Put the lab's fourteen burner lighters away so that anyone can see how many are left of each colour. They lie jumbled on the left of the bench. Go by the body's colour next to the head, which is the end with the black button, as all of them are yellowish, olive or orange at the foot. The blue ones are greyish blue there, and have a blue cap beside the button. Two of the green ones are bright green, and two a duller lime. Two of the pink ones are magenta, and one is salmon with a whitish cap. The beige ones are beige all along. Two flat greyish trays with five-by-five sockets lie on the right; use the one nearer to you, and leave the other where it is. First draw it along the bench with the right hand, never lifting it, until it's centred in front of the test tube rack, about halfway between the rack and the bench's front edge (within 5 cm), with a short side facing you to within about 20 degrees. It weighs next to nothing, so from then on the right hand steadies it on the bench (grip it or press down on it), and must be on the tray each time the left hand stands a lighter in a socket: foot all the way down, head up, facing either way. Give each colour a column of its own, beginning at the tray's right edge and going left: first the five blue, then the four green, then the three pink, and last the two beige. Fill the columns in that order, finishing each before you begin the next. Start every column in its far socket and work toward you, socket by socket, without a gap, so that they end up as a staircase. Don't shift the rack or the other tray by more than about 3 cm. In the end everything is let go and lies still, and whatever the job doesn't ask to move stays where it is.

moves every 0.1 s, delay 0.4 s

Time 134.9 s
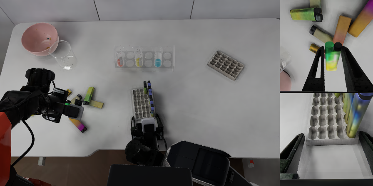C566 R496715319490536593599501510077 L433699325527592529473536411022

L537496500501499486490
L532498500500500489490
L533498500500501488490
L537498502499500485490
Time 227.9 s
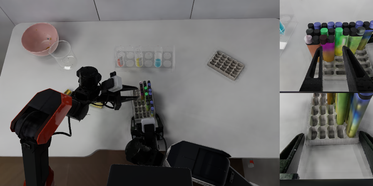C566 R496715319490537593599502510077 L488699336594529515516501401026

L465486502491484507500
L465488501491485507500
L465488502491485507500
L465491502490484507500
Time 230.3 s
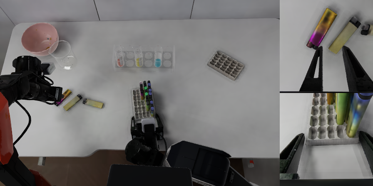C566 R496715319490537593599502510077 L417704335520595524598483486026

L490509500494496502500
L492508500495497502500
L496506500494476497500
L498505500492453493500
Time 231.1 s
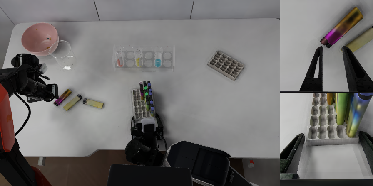C566 R496715319490537593599502510077 L412708335514598516594482529026

L499502499492448491500
L499502499492447491500
L499501498492447491500
L499501499492447491500
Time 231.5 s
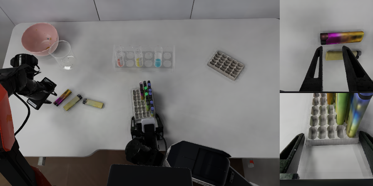C566 R496715319490537593599502510077 L411708336514598516541480589026

L499501499492447491500
L499501499493448491500
L500503499496471495500
L500506499499493499500
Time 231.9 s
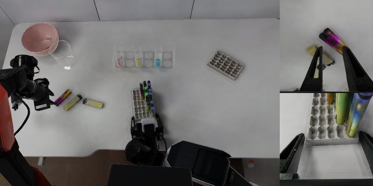C566 R496715319490537593599502510077 L411709335514598515462492592026

L500508500
L500506499
L500504499
L500502499
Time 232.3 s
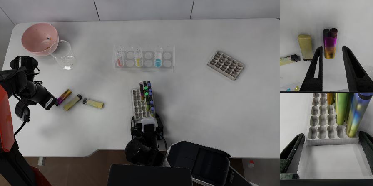C566 R496715319490537593599502510077 L411710335514598516425500566026

L500502499
hold
L500502499
hold
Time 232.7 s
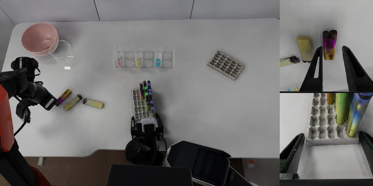C566 R496715319490537593599501510077 L411711335514598515425501566026

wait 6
L502505501
L504510501500499500500
L504513500
L503514499
L501512499
L501510499
L501510499
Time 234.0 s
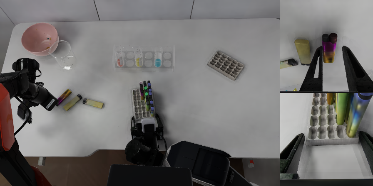C566 R496715319490537593599501510077 L411713336514598516424500565026

L501511498
L501511498498500501475
L500511498497500501475
L499510496496500502487
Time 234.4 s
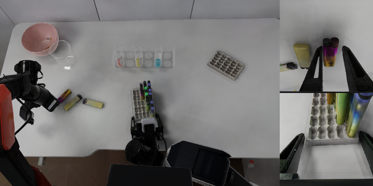C566 R496715319490537593599501510077 L412715336514597518424499565026

L499510495496500502500
L498510496496500501500
L498510496496500501500
L499508496496500501500
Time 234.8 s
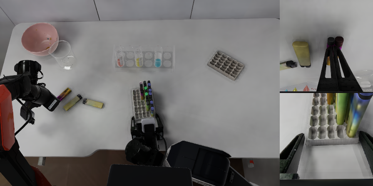C566 R496715319490537593599501510077 L412714337515597519424499565000

L499505496496499501500
L499498496497499501500
L498491496497500501500
L500479497
L500469502
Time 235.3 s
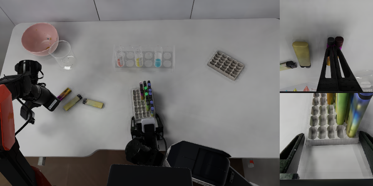C566 R496715319490537593599501510077 L412714337515597519424499565000

L500477503
L499487503
L500495500
L500497500
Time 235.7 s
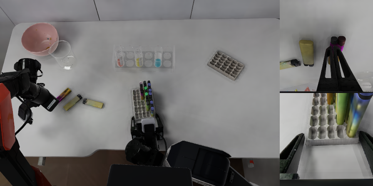C566 R496715319490537593599501510077 L412710334514598513424503565000

L500497501
L500497501
L500498500
hold
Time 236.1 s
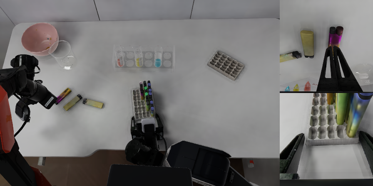C566 R496715319490537593599501510077 L412707335514598514424501565000

hold
hold
hold
hold
hold
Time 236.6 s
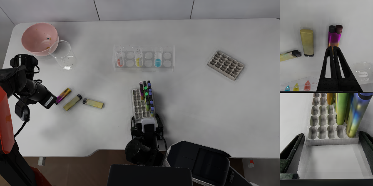C566 R496715319490537593599501510077 L412706335514598515424501565000

L500501500500500500529
L500502501500500500529
L500505500500500500520
L500508500
L500510499
L500510499
L500510499
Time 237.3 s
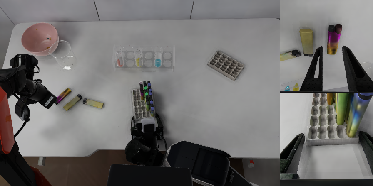C566 R496715319490537593599501510077 L412707335514598516424500565028

L500507499
L500505499
L500503500
L500503500
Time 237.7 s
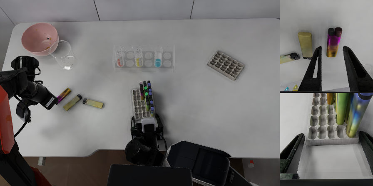C566 R496715319490537593599501510077 L412709335514598517424500565028

L500503500
L500502500
hold
hold
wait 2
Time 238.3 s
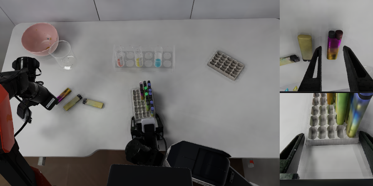C566 R496715319490537593599501510077 L412710335514598516424500565028

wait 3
L499505503500502499500
L497510506500504499500
L498514504
L498514502
L500512499
L500510499
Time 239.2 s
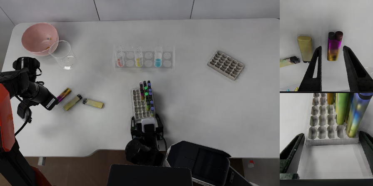C566 R496715319490537593599501510077 L412712336514598515426500567028

L500507499
L500505499
L500503500500500500472
L500501500500500500472
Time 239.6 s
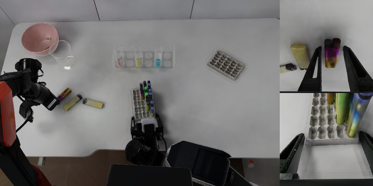C566 R496715319490537593599501510077 L411716337514598515426500568028

L500501499500500500479
L500501499499500499479
L500501499499500499479
L500498500
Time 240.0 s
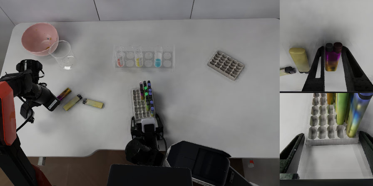C566 R496715319490537593599501510077 L411717337515598516426500568022

L500496499
L500489499
L500482501
L499473503
L499466503
L499474503503500501490
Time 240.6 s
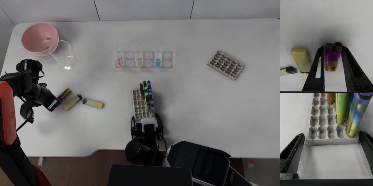C566 R496715319490537593599501510077 L412716336515598513426502568022

L500486503503500501490
L500494501
L500496501
L500496501
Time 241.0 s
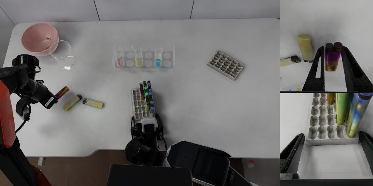C566 R496715319490537593599501510077 L411708336515598513426502568022

L500496501
L500497501
L500498501
hold
hold
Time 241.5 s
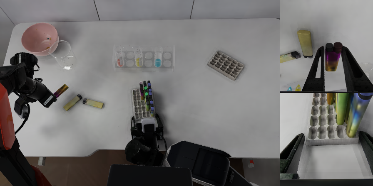C566 R496715319490537593599501510077 L411707336515598514426502568022

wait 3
L500500500504523503490
L500500500507546507490
L500500500507552508490
L500500500507552507490
L500501500507552507490
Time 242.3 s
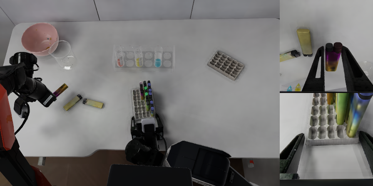C566 R496715319490537593599501510077 L411706337515598514437498578022

L499502500507552508490
L505499500507534504490
L512496499507517499490
L518493498508515497490
